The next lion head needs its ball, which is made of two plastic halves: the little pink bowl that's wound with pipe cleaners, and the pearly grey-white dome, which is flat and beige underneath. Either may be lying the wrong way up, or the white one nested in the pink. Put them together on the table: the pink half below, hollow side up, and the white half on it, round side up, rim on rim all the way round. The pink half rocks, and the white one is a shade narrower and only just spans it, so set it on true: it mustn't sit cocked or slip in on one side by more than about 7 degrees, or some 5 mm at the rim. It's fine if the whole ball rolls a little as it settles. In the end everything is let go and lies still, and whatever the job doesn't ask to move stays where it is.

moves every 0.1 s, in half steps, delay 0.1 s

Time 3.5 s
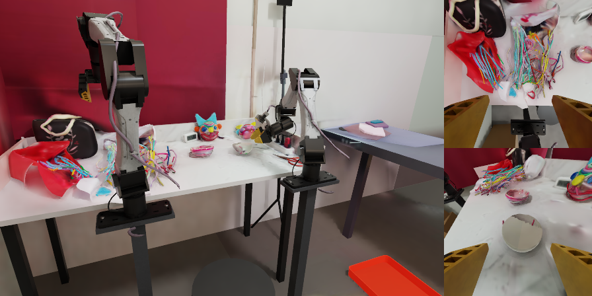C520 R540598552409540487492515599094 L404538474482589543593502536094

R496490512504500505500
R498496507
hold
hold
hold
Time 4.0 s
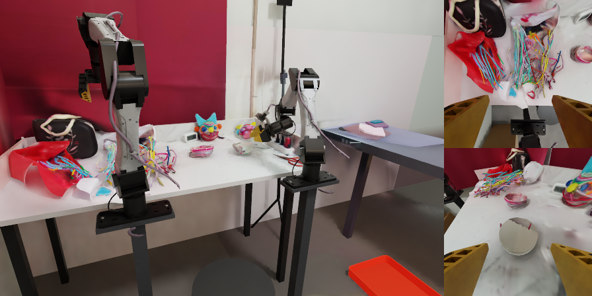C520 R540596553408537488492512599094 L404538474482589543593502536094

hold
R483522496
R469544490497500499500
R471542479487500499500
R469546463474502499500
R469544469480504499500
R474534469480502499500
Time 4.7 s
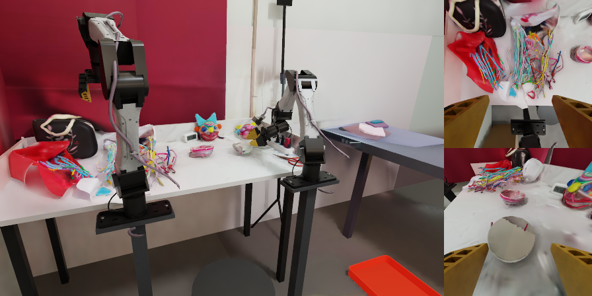C520 R535602556408538490491504600094 L404538474482589543593502536094

R474528465475502497500
R476524471480502497500
R474524471482502498500
R476522471482502498500
R481520471480502497500
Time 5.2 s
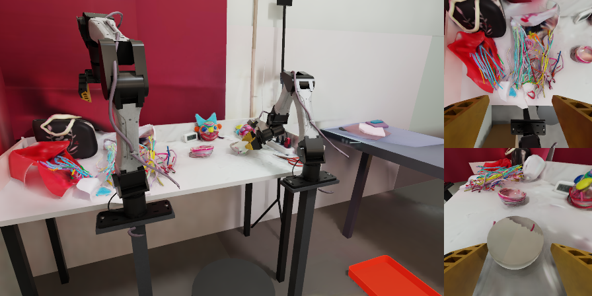C520 R530605554408538489491505599094 L404538474482589543593502536094

R488518473480502497500
R488518475484502497500
R486520475486502497500
R485522471484502497500
R485520471484502497500
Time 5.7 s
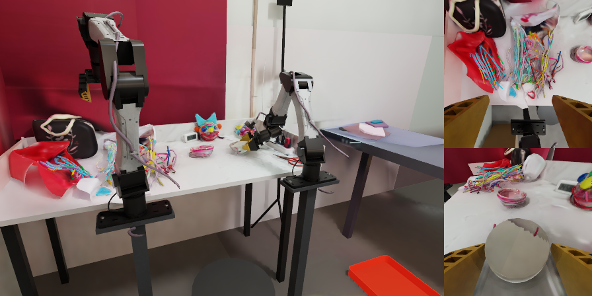C520 R526606554408537489491507599094 L404538474482589543593502536094

R492518473483502496500
R497516475483502496500
R500516477486502497500
R500514477488502496500
R500514477488500496500
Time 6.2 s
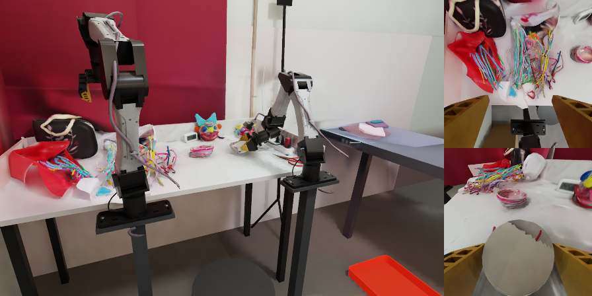C520 R525607554408537489492509599094 L404538474482589543593502536094

R500514477488500496500
R500510483492500497500
R501508487494500496500
R502504495
hold
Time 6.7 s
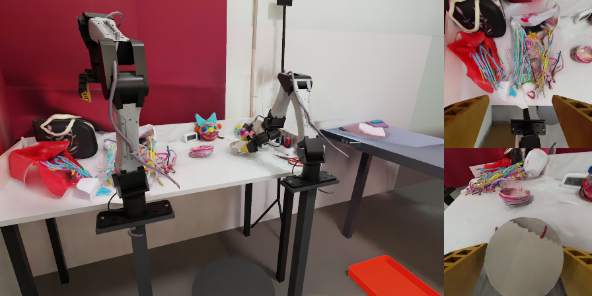C520 R525608551408537487492513599094 L404538474482589543593502536094

hold
hold
hold
hold
R499498503503500501495
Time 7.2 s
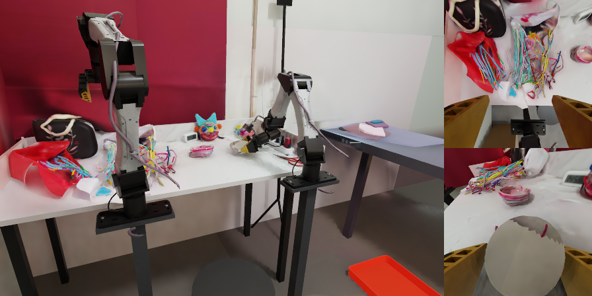C520 R525609550408538487492514599094 L404538474482589543593502536094

R499498503503500501495
R500498500501500502494
R500498500501500502494
R500498500501500502494
R500498500501500502495
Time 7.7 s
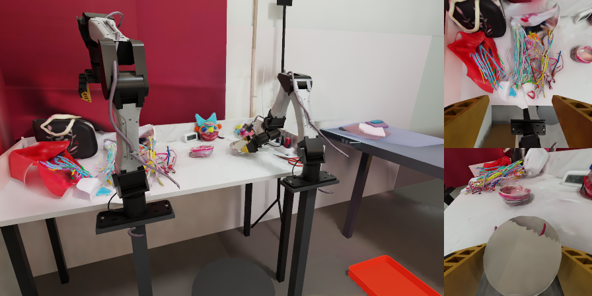C520 R525609550408538487492514599088 L404538474482589543593502536094

R500498500501500502495
R500498500501500502507
hold
hold
hold
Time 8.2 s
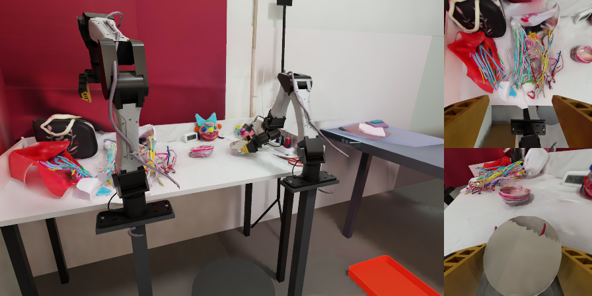C520 R525609550408538487492514599088 L404538474482589543593502536094

R500470500
R501442502
R501434504503500484500
R501434515510500470500
R500448528518498457500
R503464531520498450500
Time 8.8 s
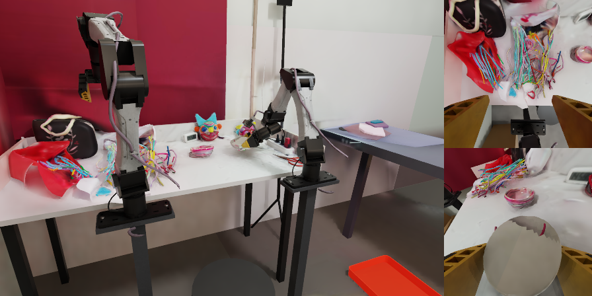C520 R526602547412544484493521598088 L404538474482589543593502536094

R507476529520496445500
R511478528519496444500
R511476530522494445500
R514474531522492445500
R517472534524492446500
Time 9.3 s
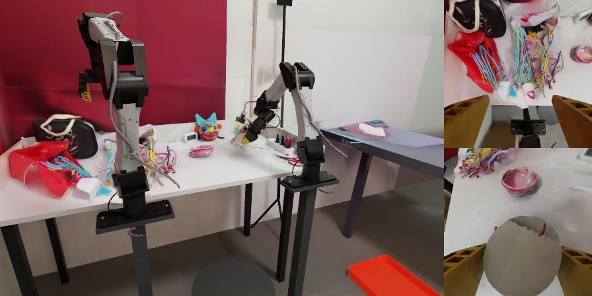C520 R526599548432571480493520598088 L404538474482589543593502536094

R517472534524490446500
R519476533524488446500
R521480533524488446500
R523490534523486447500
R526498531522486445500
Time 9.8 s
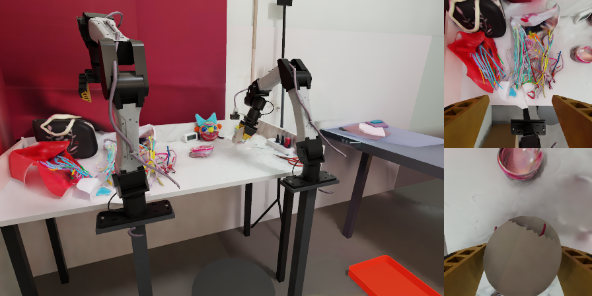C520 R528594550459590483489514598088 L404538474482589543593502536094

R527504532521484443500
R529502532522484445500
R528502534524482446500
R532502533524482446500
R530502534524480446500
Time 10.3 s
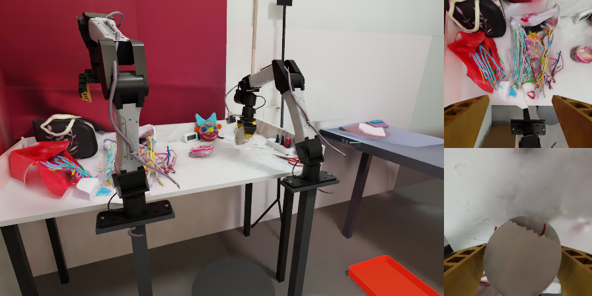C520 R531594552490599488482510598088 L404538474482589543593502536094

R530500534526480445500
R528500534527478447500
R527500532527476447500
R527500532527476447500
R525500531529476446500
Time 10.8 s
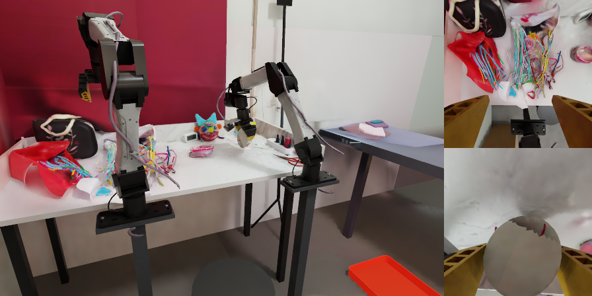C520 R534596553520598500471506596088 L404538474482589543593502536094

R525498531530474448500
R525498531530474448500
R525502527530474448500
R526508524528474444500
R527510520528472444500
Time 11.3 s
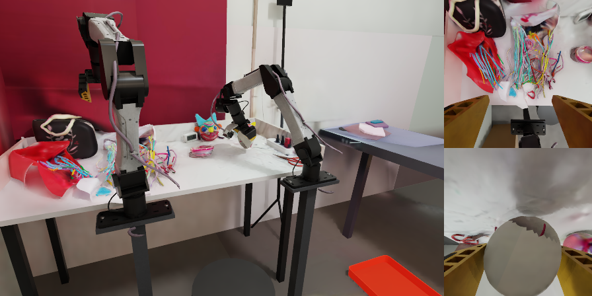C520 R536596556543588518458502591088 L404538474482589543593502536094

R526508522531472446500
R523500521522480457500
R519492521516486468500
R515490518511492479500
R512492515509494484500
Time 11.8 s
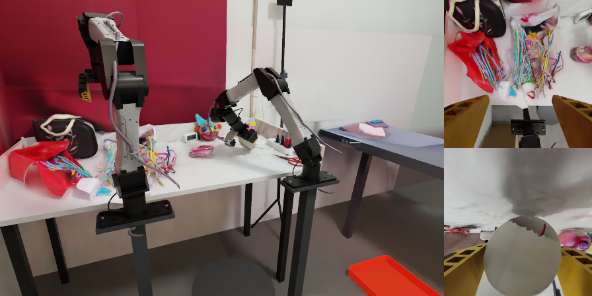C520 R538598557557576533449501586088 L404538474482589543593502536094

R511494511508494486500
R508496510506494487500
R507496508504496488500
R505498507503496492500
R500498506
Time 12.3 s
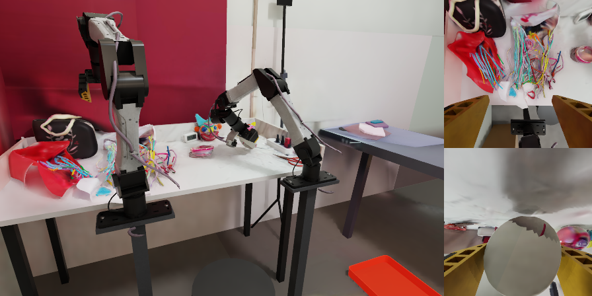C520 R539598558560571536447502585088 L404538474482589543593502536094

R499496503
hold
hold
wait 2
R500520500501502502508
R500540500
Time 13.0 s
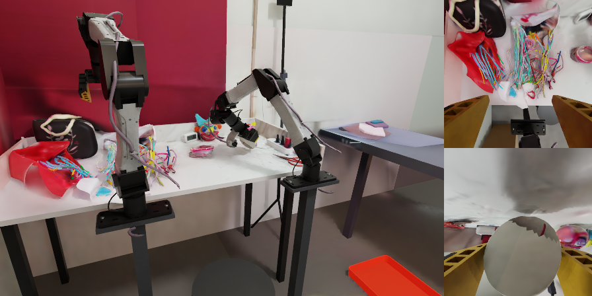C520 R539598559561570538446502584088 L404538474482589543593502536094

R503546497
R506544493
R498538488486502509500
R490542480478502521500
R481546473468502534500
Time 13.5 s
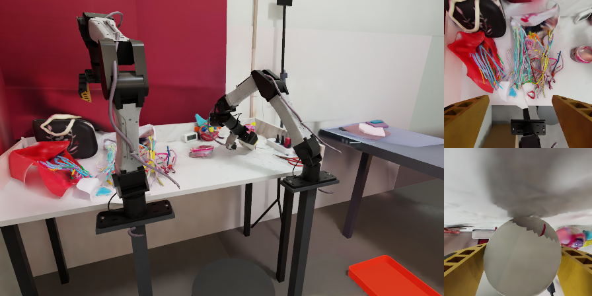C520 R538601560560569541444499583088 L404538474482589543593502536094

R474550465461504545500
R473554463455504551500
R473552463454504554500
R478546464455504551500
R478532465460502547500
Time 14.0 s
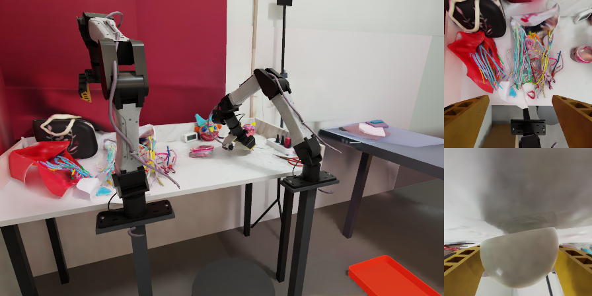C520 R533608557542586529444499583088 L404538474482589543593502536094

R482522468465502539500
R479526467465500539500
R476528464465498539500
R473532463464498541500
R473532463468496534500
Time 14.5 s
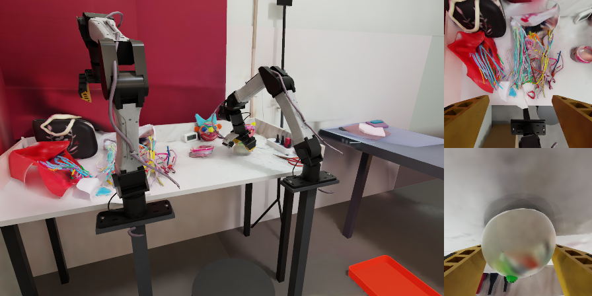C520 R533610557526595519447498585088 L404538474482589543593502536094

R472530459464496539500
R471530457459496545500
R471530457462496540500
R471528457466494530500
R474528459474494521500
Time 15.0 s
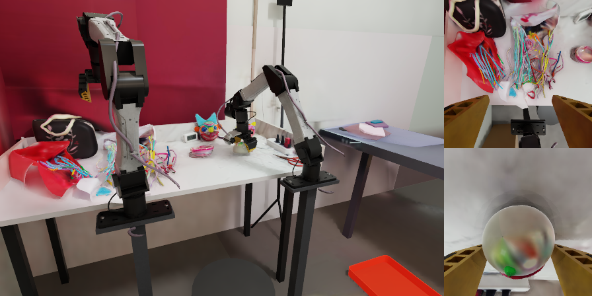C520 R532611557511599509448498585088 L404538474482589543593502536094

R474526460477494517500
R476526460477494517500
R480526463479496512500
R485524467483498511500
R487524471484498508500
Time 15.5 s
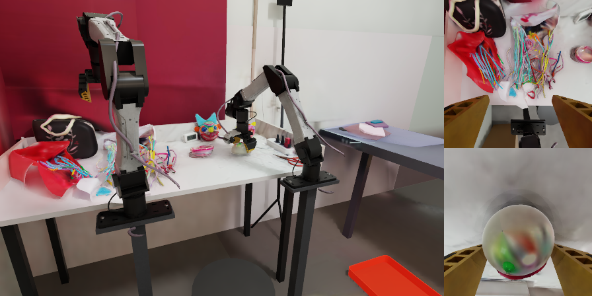C520 R530611556505600506447498585088 L404538474482589543593502536094

R489522470484498508500
R489522470483498506500
R489524470483498506500
R489522472484498508500
R488522473486498508500
R489522472486498508500
R491524471483498506500
R491522471483498506500
R489522472485498506500
R488522475486498508500
R490522474486498508500
R489522472485498506500
R491522471485498506514
R491522471485498506507
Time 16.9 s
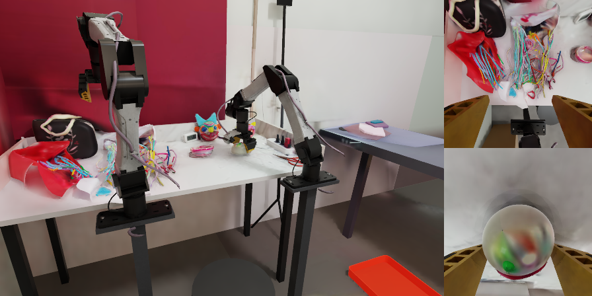C520 R530611555504600505446498584089 L404538474482589543593502536094

R492520478487500505500
R494500496
R492500497
R492500497
R492486497
R492472497
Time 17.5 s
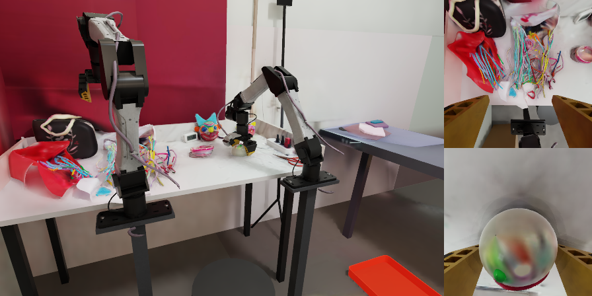C520 R529614552503600500445502584094 L404538474482589543593502536094

R493438498
R494406507
R486412526511502507500
R479424542521502509500
R486440537520502507500
